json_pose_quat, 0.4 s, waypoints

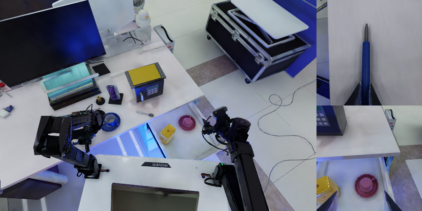R 261 -247 141, 78 39 -50, 44 -90 -1, 55. L 140 407 13, -24 63 -74, 94 35 0, 10. Camera -105 -2 873, 50 1 -87, 6 -100 2
{"right": {"position": [0.261, -0.247, 0.141], "rotation": [0.116, -0.843, -0.196, -0.487], "gripper": 0.055}, "left": {"position": [0.140, 0.407, 0.013], "rotation": [0.296, -0.532, -0.767, -0.204], "gripper": 0.010}}

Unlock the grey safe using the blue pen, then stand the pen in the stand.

{"left": {"position": [0.222, 0.374, 0.130], "rotation": [0.154, -0.477, -0.845, -0.184], "gripper": 0.000}}
